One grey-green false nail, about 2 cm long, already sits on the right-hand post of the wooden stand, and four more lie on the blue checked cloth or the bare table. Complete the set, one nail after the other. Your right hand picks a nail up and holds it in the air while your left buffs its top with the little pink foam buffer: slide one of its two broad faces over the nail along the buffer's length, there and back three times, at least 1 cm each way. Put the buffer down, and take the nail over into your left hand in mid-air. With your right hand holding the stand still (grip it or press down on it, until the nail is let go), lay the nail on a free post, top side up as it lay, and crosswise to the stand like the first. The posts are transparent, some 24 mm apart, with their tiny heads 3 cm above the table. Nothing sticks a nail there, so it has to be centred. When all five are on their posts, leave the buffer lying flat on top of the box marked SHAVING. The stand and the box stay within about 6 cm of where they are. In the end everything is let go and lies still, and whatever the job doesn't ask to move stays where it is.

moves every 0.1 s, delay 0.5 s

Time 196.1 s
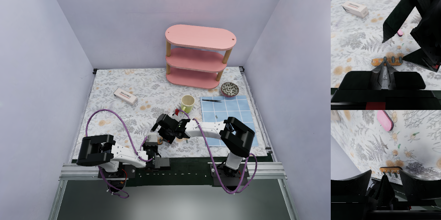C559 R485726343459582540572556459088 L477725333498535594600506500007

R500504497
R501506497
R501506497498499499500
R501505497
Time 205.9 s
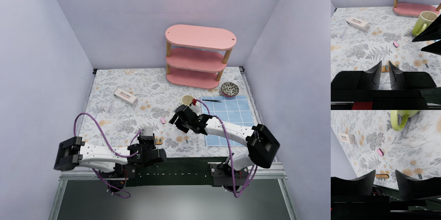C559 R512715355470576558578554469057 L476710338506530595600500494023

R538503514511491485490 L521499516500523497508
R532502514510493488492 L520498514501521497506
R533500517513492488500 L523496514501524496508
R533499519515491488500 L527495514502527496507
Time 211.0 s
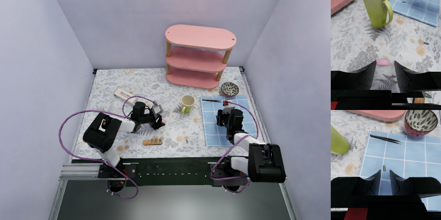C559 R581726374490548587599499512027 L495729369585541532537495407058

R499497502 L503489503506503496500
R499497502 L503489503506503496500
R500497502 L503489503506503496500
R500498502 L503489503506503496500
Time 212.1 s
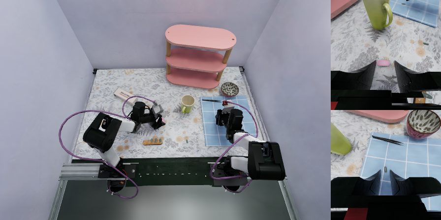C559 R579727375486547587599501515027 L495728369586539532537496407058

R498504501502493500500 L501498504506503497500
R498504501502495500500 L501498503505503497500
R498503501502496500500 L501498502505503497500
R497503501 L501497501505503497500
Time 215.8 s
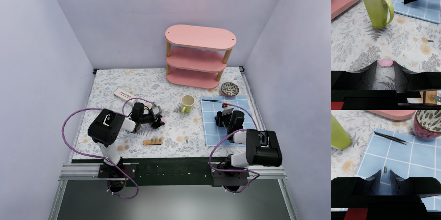C559 R579732375478545587597501525027 L495732371588536531534498406044

R500504497 L501497502
R500504497498501500506 L501497502
R500503497 L501497502
R500503498 L501495502
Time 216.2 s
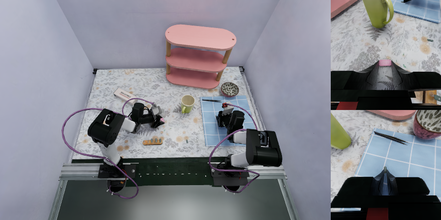C559 R579732375478545587597500525007 L495732370588536531533498406036

R501503498 L501492502
R500499500500501500500 L501488502
R499495503502500501500 L501485502
R499490505503500501500 L501482501
R499486506505500502500 L501480502
R498479506505500502500 L502476502499502500490
R498471506505500502500 L502472503499504500490
R492458505504496501500 L503469503500506500490
R485448505503492501500 L502469501499507500490
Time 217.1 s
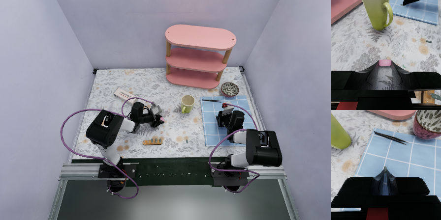C559 R579732375478545587597500525007 L494729370588535531533499406036

R473447505502485501500 L502470499499508500490
R463453501500479501500 L502471497498509500490
R454468494497475500500 L502472496498510500490
R451475491495473500500 L503472495498510500490
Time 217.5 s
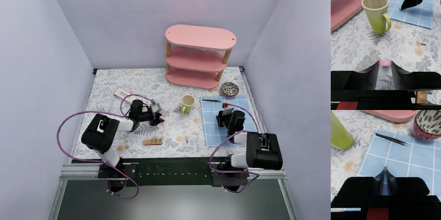C559 R579729375477544587597500526007 L495723371589535530532500405036

R452475491497472500500 L503472495498510500490
R453471493499472500500 L503471494498511500490
R454471494501472500500 L503471494498511500490
R453475494500472500500 L503470493498511500490
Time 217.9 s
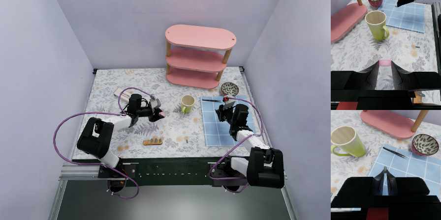C559 R571713377464540584592500540007 L495712371591533523525501403036

R453477493500472500500 L503471492497510500490
R454477493500472500500 L503472491497510500490
R454477493501472500500 L503474491497509499490
R454477492501471500500 L503476492497508499490
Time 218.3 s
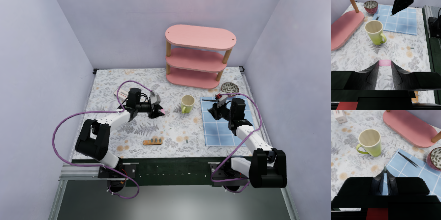C559 R560708375446543572581502559007 L496705371593533516517501401036

R453478491501471500500 L503480492497507500490
R452478490501471500500 L504481493497506500490
R450478489501471500500 L506485494497505500490
R449479488500472500500 L508489494496504500490
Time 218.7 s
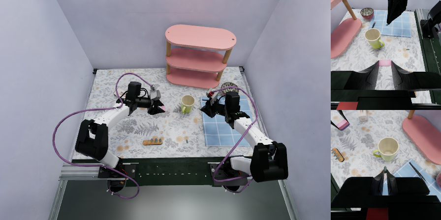C559 R547704373429544555563503578007 L497696371594533508508501400036

R464483490500479501500 L507494494496503500490
R465486489500481501500 L508499495497503500490
R467488489500482501500 L509502496497503500490
R465486491500483501500 L509503496497503500490
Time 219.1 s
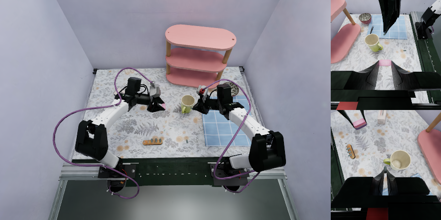C559 R534699372418545535540502592007 L497690370595532504503502400036

R465488491500484501500 L510504496497503500490
R472491492500487501500 L509505497497502500490
R476492492500489502500 L509506498497502500490
R481492494500492502500 L508507499497502500490
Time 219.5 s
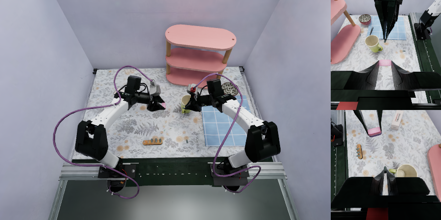C559 R523697371413546517521502598007 L498688370595532503503501400036

R484493495500494502500 L507508499497501500490
R486493496501496502500 L507510499496501501490
R485494497501497502500 L507511498496501501490
R486495498501497503500 L507511497495501501490
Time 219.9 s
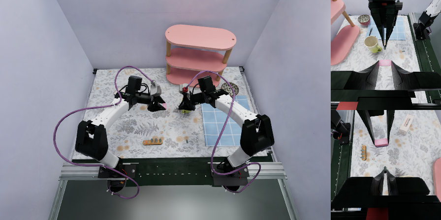C559 R514696369412547505507503600007 L499688369595532502501502400036

R487497500501498503500 L507513498495501501490
R488500501 L507514498495501501490
R489500500 L507513498495501501490
R491500498 L507513498494500501490
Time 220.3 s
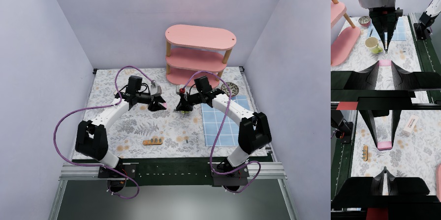C559 R511697368412547501503503600007 L499687369595531502501503400036

R493500497 L506512498494500501490
R494500497 L505512498494500501490
R495500497 L505511498495500502490
R494500497 L505511498495501502490
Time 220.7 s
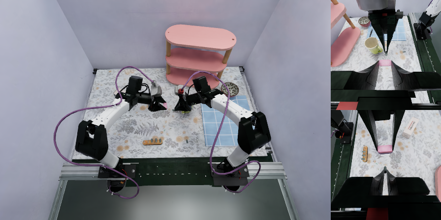C559 R509697369411546501502501600007 L500688369595531502501504400036

R495500497 L505511498495501502490
R495500497 L505511498495500502490
R495500497 L505510498495500502490
R495500496 L505510498495500502490
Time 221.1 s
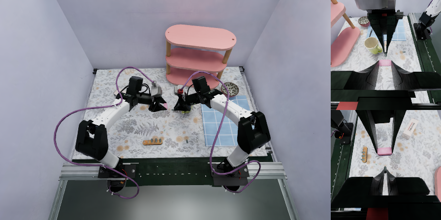C559 R509697369411546501502501600007 L500688369595531502501503400036

R495500496 L505510498495500502490
R495500497 L505510499495500502490
R496500497 L505510499495500502490
R496500497 L504510499495500501490
R496500497 L502508500496500501490
R496500497 L502507500496500501490
R496500497 L502507500496500501490
R496500497 L502507500496500501490
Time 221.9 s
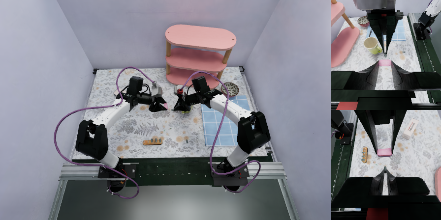C559 R508697369411546501502501600007 L501689369595531501500502400036

R496500498 L502507500496500501490
R498500499 L502507500496500501490
L502507500496500501490
L502506500497500501490
L502503499
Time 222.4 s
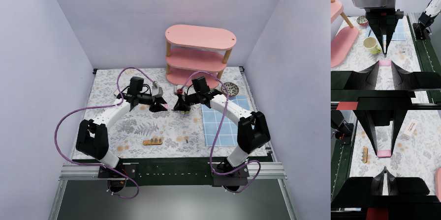C559 R508697368411545501502502600007 L501689369595531501500502400036

L501499499
L501498499
L501498499
R500500500 L503500499
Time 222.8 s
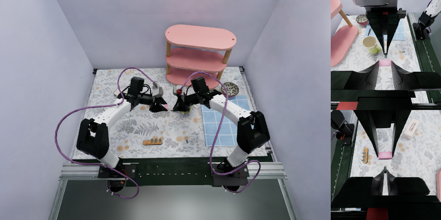C559 R507698368411545500501502600007 L501691369595532500500499400036

L506501499
L506502499
L508503501
L507505502
L507506503
L508507503
L508508504
